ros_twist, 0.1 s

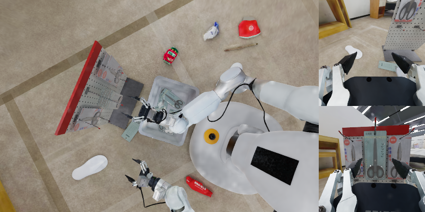R 625 6 442, 95 0 31, 1 -100 -1, 81. L 505 324 309, 90 0 -43, 0 -100 0, 95. Camera 465 -18 1184, 1 -4 -100, -93 -37 0

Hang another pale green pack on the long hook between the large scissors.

right_twist: {linear: {x: -0.078, y: -0.041, z: -0.109}, angular: {x: 0.00, y: 0.48, z: -0.05}}
right_gripper: {position: 0.095}
left_twist: {linear: {x: 0.000, y: 0.000, z: 0.000}, angular: {x: 0.00, y: 0.00, z: 0.00}}
left_gripper: {position: 0.095}
